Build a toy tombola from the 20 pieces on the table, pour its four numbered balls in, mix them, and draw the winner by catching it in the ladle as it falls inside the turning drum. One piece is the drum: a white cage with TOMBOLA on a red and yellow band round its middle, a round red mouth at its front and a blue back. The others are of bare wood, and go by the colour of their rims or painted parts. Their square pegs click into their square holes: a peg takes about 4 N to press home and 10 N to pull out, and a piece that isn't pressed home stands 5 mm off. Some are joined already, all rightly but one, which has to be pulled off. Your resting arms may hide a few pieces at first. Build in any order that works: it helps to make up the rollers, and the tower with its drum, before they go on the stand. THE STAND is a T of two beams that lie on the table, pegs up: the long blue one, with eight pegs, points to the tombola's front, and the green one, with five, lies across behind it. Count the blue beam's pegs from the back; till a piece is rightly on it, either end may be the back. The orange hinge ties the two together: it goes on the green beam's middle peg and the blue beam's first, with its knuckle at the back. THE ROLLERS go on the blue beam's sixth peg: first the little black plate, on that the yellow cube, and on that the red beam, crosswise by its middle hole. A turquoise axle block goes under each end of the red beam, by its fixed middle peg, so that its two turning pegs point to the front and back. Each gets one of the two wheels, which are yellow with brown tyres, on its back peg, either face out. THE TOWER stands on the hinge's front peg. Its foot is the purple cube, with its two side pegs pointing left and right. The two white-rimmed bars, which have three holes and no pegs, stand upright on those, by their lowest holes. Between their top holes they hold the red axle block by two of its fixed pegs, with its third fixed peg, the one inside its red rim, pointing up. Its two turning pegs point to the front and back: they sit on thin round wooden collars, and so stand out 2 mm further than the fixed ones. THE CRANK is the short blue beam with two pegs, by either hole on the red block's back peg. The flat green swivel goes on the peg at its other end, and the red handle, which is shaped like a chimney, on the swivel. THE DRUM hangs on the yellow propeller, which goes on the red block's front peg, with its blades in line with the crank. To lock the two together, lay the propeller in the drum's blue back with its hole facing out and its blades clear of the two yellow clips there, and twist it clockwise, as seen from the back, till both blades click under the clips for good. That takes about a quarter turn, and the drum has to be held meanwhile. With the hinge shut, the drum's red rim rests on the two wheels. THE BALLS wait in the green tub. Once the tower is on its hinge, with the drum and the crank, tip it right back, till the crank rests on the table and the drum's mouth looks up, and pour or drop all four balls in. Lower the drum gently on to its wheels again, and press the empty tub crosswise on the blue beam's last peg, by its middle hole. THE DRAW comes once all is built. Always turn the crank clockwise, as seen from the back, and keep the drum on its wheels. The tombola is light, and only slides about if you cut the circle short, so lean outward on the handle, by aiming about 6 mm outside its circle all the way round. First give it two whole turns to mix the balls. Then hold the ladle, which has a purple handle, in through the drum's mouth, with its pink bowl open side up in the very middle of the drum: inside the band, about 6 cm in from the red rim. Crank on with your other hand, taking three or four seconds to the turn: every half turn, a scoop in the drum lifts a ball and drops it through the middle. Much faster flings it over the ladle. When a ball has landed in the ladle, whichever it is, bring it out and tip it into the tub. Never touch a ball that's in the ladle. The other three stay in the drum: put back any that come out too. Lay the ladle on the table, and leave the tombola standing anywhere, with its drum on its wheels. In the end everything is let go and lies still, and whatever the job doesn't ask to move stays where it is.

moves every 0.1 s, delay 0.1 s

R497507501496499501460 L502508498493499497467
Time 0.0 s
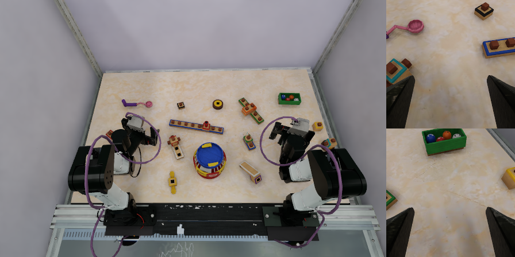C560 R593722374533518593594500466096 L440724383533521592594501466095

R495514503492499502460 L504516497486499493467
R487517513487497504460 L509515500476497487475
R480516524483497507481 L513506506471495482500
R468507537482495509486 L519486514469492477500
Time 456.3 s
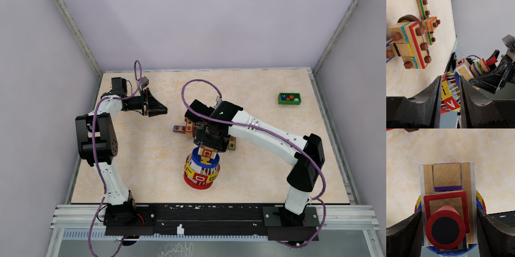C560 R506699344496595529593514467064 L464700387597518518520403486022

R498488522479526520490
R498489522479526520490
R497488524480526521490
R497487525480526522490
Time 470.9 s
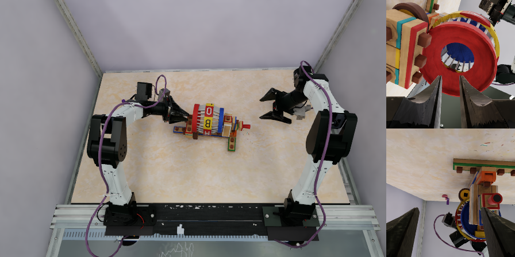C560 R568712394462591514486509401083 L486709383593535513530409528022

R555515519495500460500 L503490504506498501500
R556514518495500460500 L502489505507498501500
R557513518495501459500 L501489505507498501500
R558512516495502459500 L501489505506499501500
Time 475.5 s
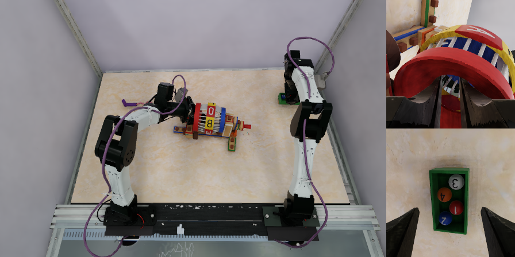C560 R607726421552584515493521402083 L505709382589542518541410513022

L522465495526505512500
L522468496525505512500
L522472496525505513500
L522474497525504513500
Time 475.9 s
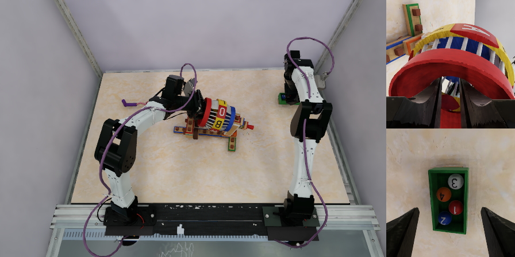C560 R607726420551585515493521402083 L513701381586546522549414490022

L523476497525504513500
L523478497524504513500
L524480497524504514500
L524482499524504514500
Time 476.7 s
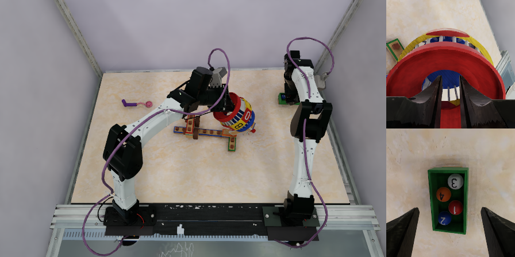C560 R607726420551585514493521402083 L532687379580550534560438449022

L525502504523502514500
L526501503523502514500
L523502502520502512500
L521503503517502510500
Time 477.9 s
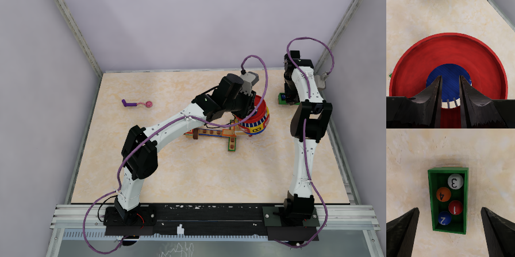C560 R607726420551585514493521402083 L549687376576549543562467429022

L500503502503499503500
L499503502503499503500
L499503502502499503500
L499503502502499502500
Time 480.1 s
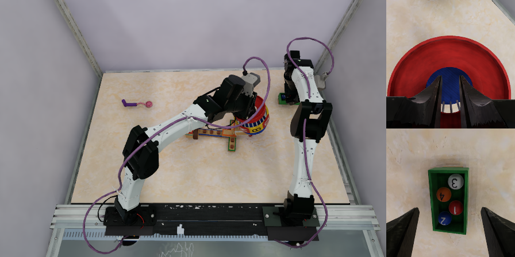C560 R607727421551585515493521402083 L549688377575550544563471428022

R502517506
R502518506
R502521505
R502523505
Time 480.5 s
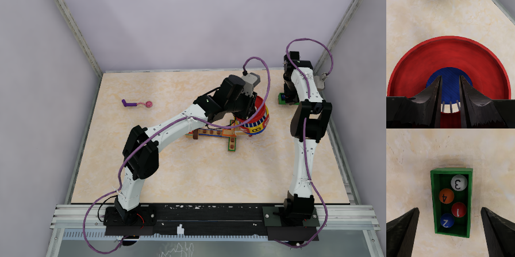C560 R607728422551584517493523403083 L549688377575550544563471428022

R503525504
R503524503
R503523501497499501500
R503520501497499501482
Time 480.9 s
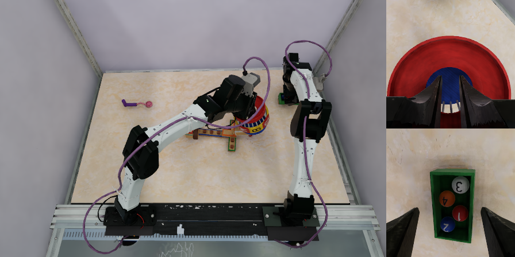C560 R607730423551584517494524403083 L549688377575550544563471428022

R503519500497499501482
R503518500497499500481
R502519500497499500493
R502518499496499500495
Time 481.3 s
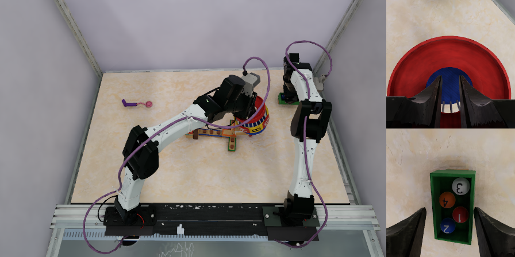C560 R608731423551584517494524403062 L549688377575550544563471428022

R502518500497500500500
R502517500497500500500
R502515500
R501511500498500500479
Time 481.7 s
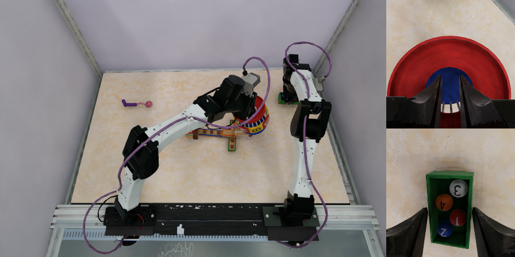C560 R608733422551585516494522403060 L549688377575550544563471428022

R501503501500500500479
R500497501500500500483
R500497501500500500483
R500498501500500500483
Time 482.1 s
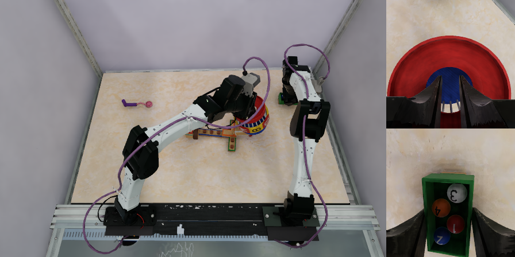C560 R608736422551585515494521402056 L549688377574550544563471428022

R500498499
R500498498
R500498498
R500498498
R500498499
R500498499
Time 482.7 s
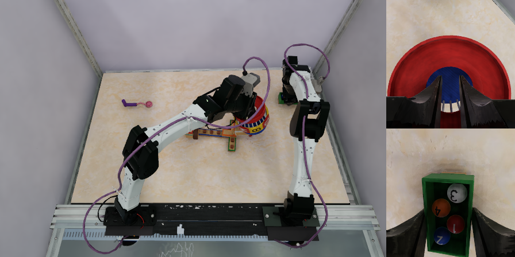C560 R608736423551585515494521402056 L549688377574550544563471428022

R500498499
hold
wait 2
R499494505502494500490 L498500499499500501500
R498489509503489500490 L495500497499500502500
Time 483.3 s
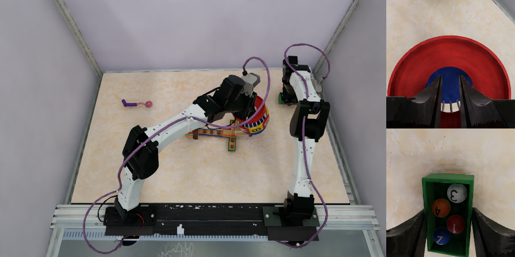C560 R608736422551585514494520402056 L549688377574550544563471428022

R495485509504478499490 L488494495498500503500
R493480508506470498490 L483488493497501504500
R490480500505464498490 L472469491497502503500
R488480497505462498490 L465451489498503502500
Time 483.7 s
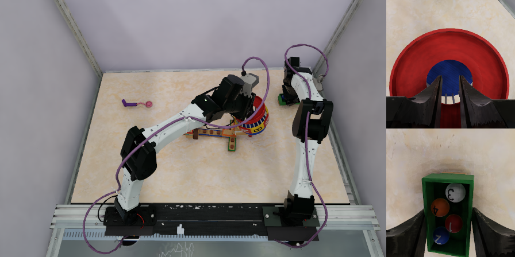C560 R608736421548585522511519402056 L546687374573553543563471428022

R488480497506462499490 L449442495502503498500
R489480498506463499490 L438438501505503495500
R489481497507463499490 L440453503506502494500
R488482497507463499490 L450474504505502495500
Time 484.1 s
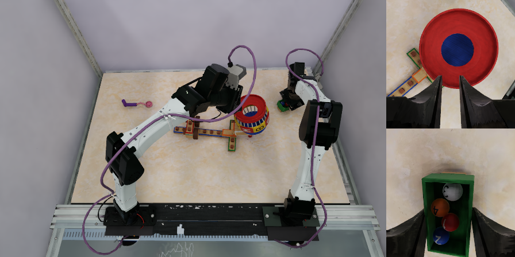C560 R605735415536587535546516413056 L527670373573552545564471429022

R488483496507462499490 L472496502503503498500
R487484496507462500490 L488508503500503500500
R488485496508463500490 L499506505501503499500
R488487495508464500490 L502500506502503498500
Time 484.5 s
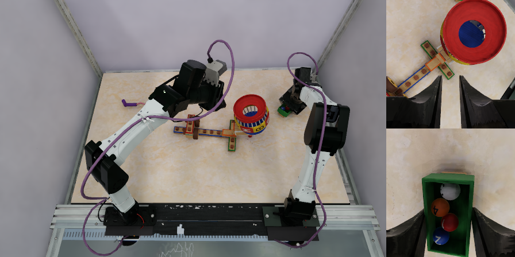C560 R603735410523587543569516429056 L519669372572553545565471430022

R489492496507470500490 L503498506502502498500
R490496497507476500490 L503495507503502497500
R492498498505486501490 L503494507503502497500
R492500497504493502490 L503494507503502497500
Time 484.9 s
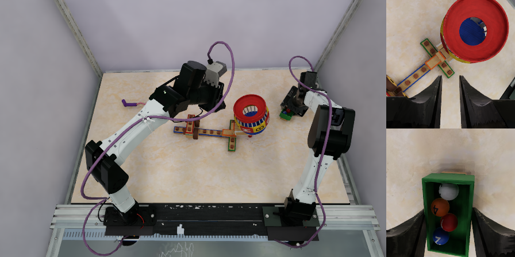C560 R603736407513586549584517448056 L518671372572553544565471430022

R493500497502496502490 L503494507503502497500
R493500497502498502490 L504495506503502497500
R493500497501498502490 L504496504502501498500
R493500497501498502490 L504498503
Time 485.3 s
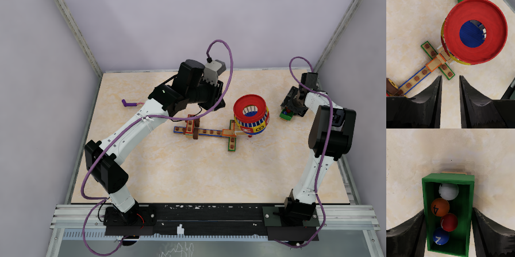C560 R603736407511586551585518450056 L518669373574551544563471428022

R493500497501498502490 L502500502
R493500497501498502490 L502501501
R493500497 L501502501
R494500498 L501502501
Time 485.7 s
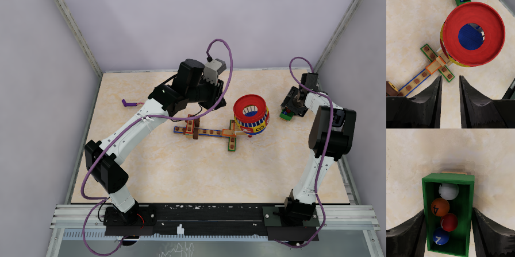C560 R603736407511585551585519451056 L519669373574550544563471428022

R496500498 L501502501
R498499499
hold
hold
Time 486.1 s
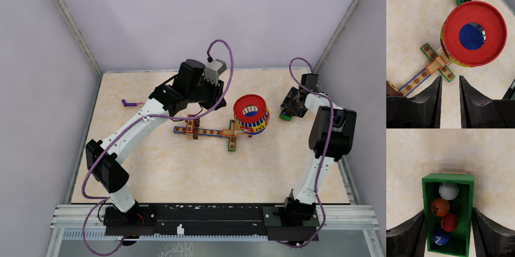C560 R602736407509585552585520451056 L519670374574551544563471428022

L500497500
L500497500
R500500500500500500526 L500499499
R500500500500500500526 L500502499
R500500500500500500523 L499503499
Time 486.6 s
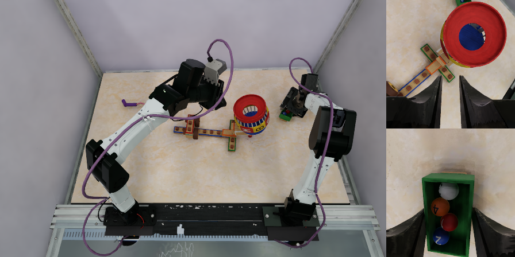C560 R601736406508586551585521452079 L519669374574550544563471428022

R502498503 L499503498
R503496500500501499500 L498503498500500501500
R503495498499500499500 L496504497
R503487493498501499500 L490504497499501501500
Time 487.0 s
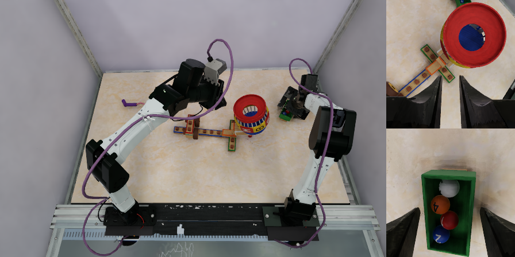C560 R601736406508586551585521452080 L519669374574550544563471428022

R504479489497501499500 L485504497
R503459487498502497500 L476504496499502501500
R503441489501502495500 L469504494
R493422508513502488500 L467501492
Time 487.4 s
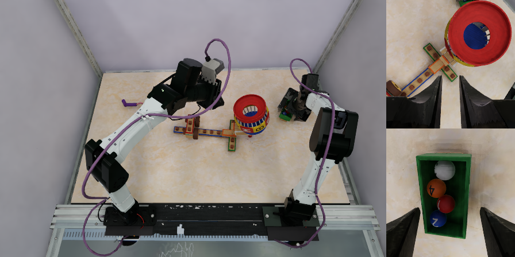C560 R600733401507589546585519451080 L516670375574551544563471428022

R483411525523502483500 L468498490
R493426528535501478500 L473499489500502501500
R510444527544501476500 L477503488
R535477507542503476500 L483506488498501502500
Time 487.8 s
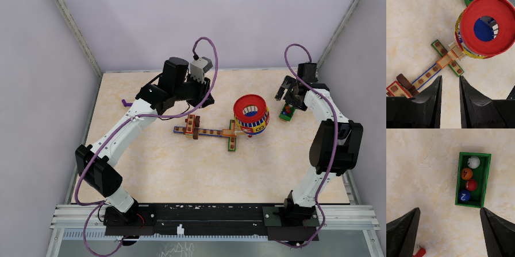C560 R593711403514577562590517459080 L508668376574549546563472428022

R551494494537506477500 L487508489497500502500
R554493486534508477500 L490508490497500501500
R553485481535509476500 L491507490497501501500
R547475475536513474500 L492506491497501501500
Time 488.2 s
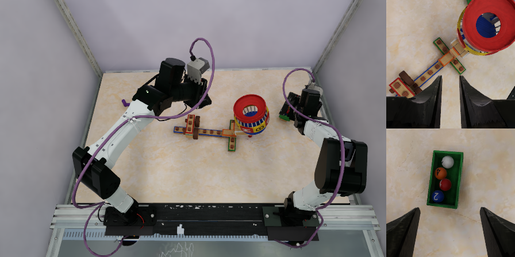C560 R602720392526558577591511461080 L506669376574550546563472428022

R543470469537516473500 L493503491
R521473485534519477500 L493503491
R502478502531520483500 L493503491
R477488528524515489500 L494503492
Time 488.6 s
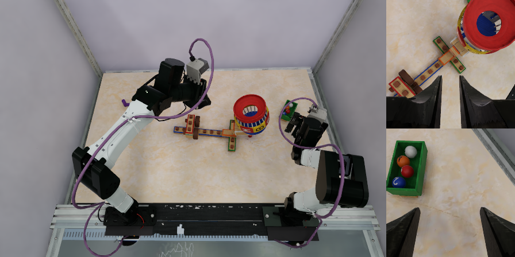C560 R609724379543535583589501454080 L505669375574550545563472428022

R460505540516510495500 L496503494
R469510538511507498500 L498503496
R481504540510505500500 L499504498
R499497529510506501500 L500503500
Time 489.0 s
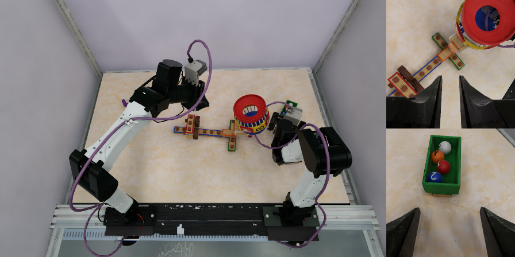C560 R594731388545527585589496455080 L504670373574551544563471428022

R508497520508506501500
R509497512506506501500
R508496509506505501500
R508494509506505501500
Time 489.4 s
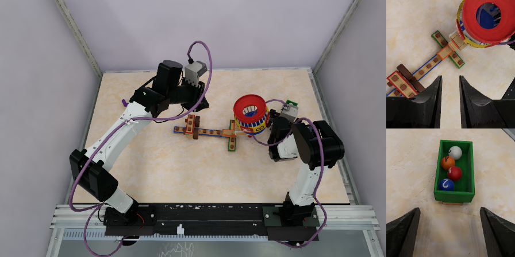C560 R593732392545525586589497454080 L504670373574551544563471428022

R508494508506505501500
R508494508506505501500
R508494508506505501500
R507495507505505501500
R505496504504504501500
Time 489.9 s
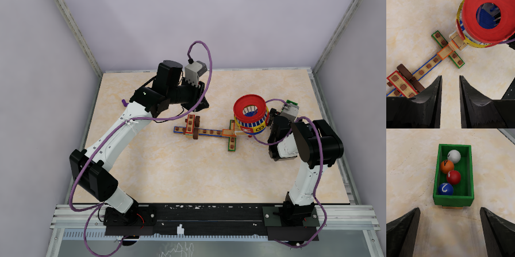C560 R594732394547523585588498453080 L504670373574551544563471428022

R503497502503502501500
hold
hold
hold
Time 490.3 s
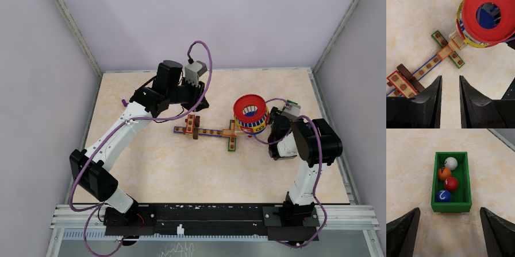C560 R595730395549520585587501450080 L504670373574551544563471428022

R499502499
R499502499
R499502499
R499502499
R499502499
R499502499
R499502499
R499502499
R499502499
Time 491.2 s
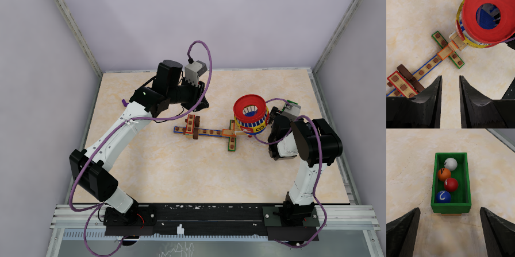C560 R595730395549520585587501450080 L504670373574551544563471428022

R501504504
R504506508
R508512517
R513514525
R511511523
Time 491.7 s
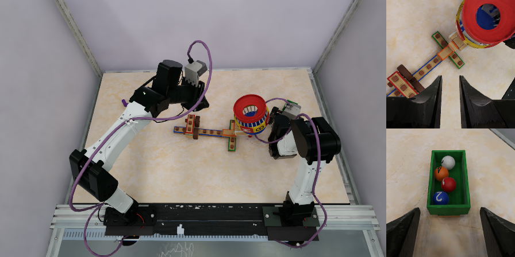C560 R597733397550522584586500449080 L504670373574551544563471428022

R507505517501499500500
R502497510502498499484
R499496507502498499484
R499497505501498499483
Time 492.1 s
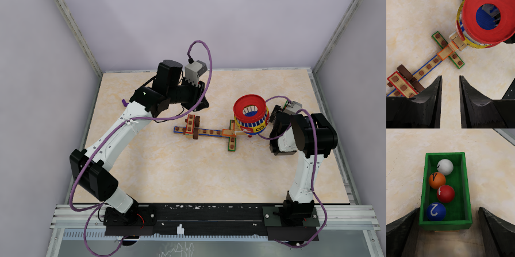C560 R600736400551523583585500448071 L504670373574551544563471428022

R500496505501499499493
R500496505501499499495
R500496505
R500497504
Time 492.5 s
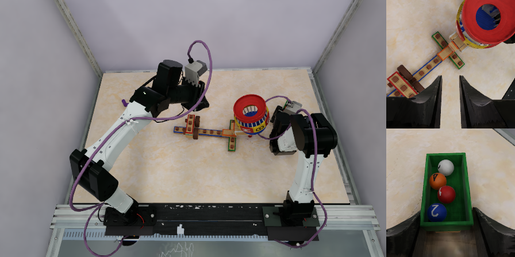C560 R600736401551522583585501448059 L504670373574551544563471428022

R500499502
R500500501500499499479
R500499501500499500479
R500498501501500500485
